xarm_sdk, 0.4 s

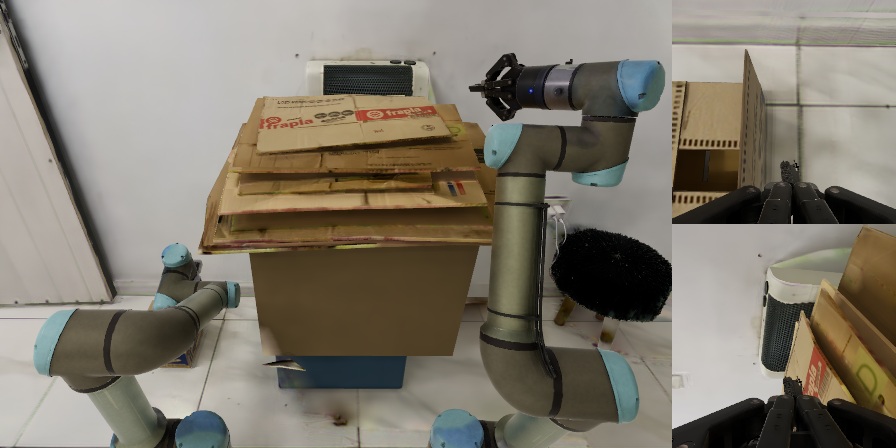R 328 -307 947, 80 54 -26, -21 -14 -97, 1. L 470 432 171, 30 0 -95, -2 -100 0, 0. Camera -564 1 1213, 83 -1 -56, -1 -100 1
right.set_servo_cartesian([327.8, -306.8, 946.8, -104.8, 0.0, -56.2])
right.set_gripper_position(7)
left.set_servo_cartesian([469.8, 431.9, 170.9, -179.8, -17.7, -0.9])
left.set_gripper_position(1)

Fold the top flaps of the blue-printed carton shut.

right.set_servo_cartesian([327.7, -306.7, 946.8, -104.8, 0.0, -56.2])
right.set_gripper_position(0)
left.set_servo_cartesian([470.5, 493.2, 149.9, -179.8, -17.6, -0.9])
left.set_gripper_position(3)
